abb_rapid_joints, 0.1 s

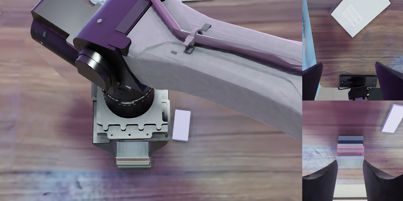R joints 55 113 85 -63 1 54, 172 -11 60, 0 -1 -100, 2 -100 1, 40. L joints 12 86 110 -88 5 9, 274 359 306, 45 1 -89, 3 -100 0, 87. Camera 0 -28 708, 34 -1 -94, 1 -100 1
T_ROB_R: MoveAbsJ [55.5,112.6,84.8,-62.5,0.7,54.2], vmax, fine, tool0;
T_ROB_R: g_MoveTo 40.4;
T_ROB_L: MoveAbsJ [12.2,86.1,110.2,-87.6,4.8,8.9], vmax, fine, tool0;
T_ROB_L: g_MoveTo 87.0;

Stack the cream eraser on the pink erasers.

T_ROB_R: MoveAbsJ [55.3,113.0,84.4,-61.9,0.4,54.5], vmax, fine, tool0;
T_ROB_R: g_MoveTo 30.5;
